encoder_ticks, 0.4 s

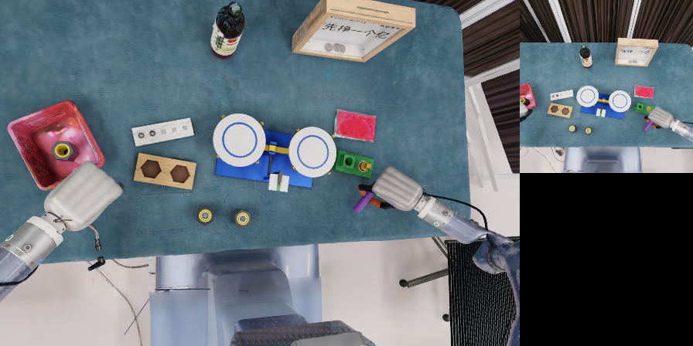R joints 52 -82 -44 -62 -86 82 19, 322 -271 38, -30 28 -91, 64 77 2, 17, tips -12 100 117, -26 121 138, -29 76 89, -43 78 74, -58 79 61. L joints 3 -73 -74 -72 29 -53 103, 336 366 150, -18 -18 -97, 69 -72 0, 0, tips 2 101 108, 24 105 137, 23 80 76, 40 82 68, 57 81 60. Camera 350 246 894, 5 -25 -97, -3 -97 25
2644,1110,1548,1339,1070,2983,2260,17,-12,100,117,-26,121,138,-29,76,89,-43,78,74,-58,79,61,2082,1214,1202,1227,2382,1450,3222,0,2,101,108,24,105,137,23,80,76,40,82,68,57,81,60

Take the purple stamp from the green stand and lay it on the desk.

2609,1066,1538,1453,1051,2980,2371,0,-12,100,117,-26,122,138,-29,76,89,-43,78,74,-58,79,61,2082,1214,1202,1227,2382,1450,3222,0,2,100,108,24,105,136,23,80,76,40,82,68,57,81,60
